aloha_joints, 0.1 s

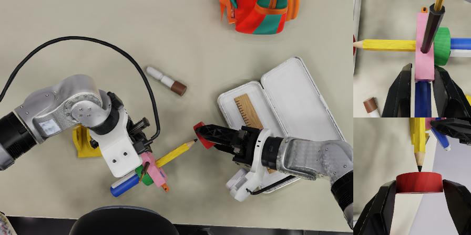R joints -61 -76 68 6 -35 -48 -17, 274 -83 88, 24 89 -39, 3 39 92, 46. L joints -85 56 -71 5 -21 -19 -70, 238 28 77, -26 -49 -84, -52 80 -30, 17. Camera 60 -42 913, 28 2 -96, 6 -100 0
[-1.476, 0.969, -1.246, 0.084, -0.358, -0.334, -1.228, 0.21, -1.064, -1.323, 1.186, 0.100, -0.613, -0.833, -0.296, 0.56]

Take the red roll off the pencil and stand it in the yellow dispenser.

[-1.474, 0.979, -1.241, 0.084, -0.368, -0.332, -1.226, 0.00, -1.063, -1.326, 1.183, 0.094, -0.617, -0.830, -0.301, 0.00]
